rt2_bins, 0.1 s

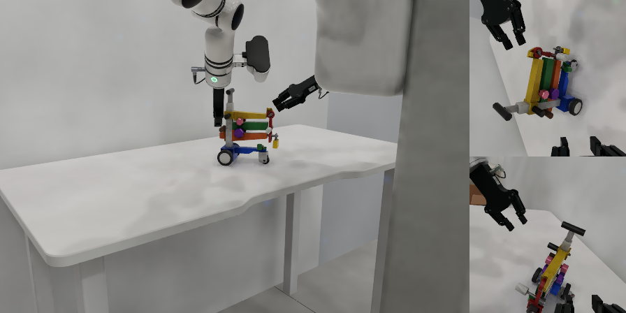R 346 -106 160, 55 65 -53, 83 -49 27, 31. L 331 128 154, 57 -43 -70, -55 42 -72, 35. Camera -465 763 318, 73 -63 -26, -65 -76 0

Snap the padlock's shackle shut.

0 134 121 118 124 124 136 128 128 128 128 128 128 128 107
